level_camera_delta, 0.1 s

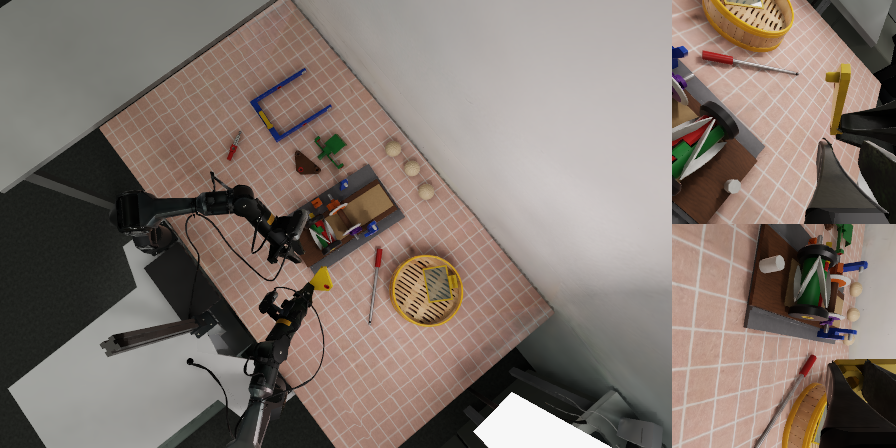R -78 1221 -7, 37 63 68, 42 -77 48, 19. L -100 1160 84, 55 62 -55, -28 -48 -83, 23. Camera 1400, 0 99 14, 100 0 0

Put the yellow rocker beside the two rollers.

R488498504502491495481 L497502485494504502501
